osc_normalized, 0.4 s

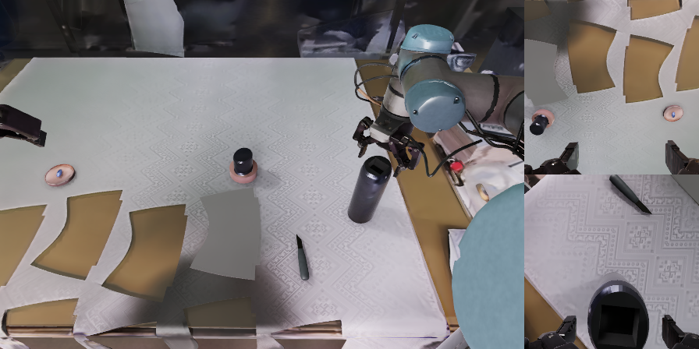R 526 -277 200, 0 1 -100, 67 74 0, 88. L 369 390 423, 48 -1 -88, 2 100 0, 88. Camera 3 -4 760, 66 1 -75, 1 -100 0

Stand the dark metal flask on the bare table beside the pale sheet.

[-0.001, -0.001, 0.002, 0.000, 0.000, 0.000, -1.00, 0.000, 0.000, 0.000, 0.000, 0.000, 0.000, -1.00]
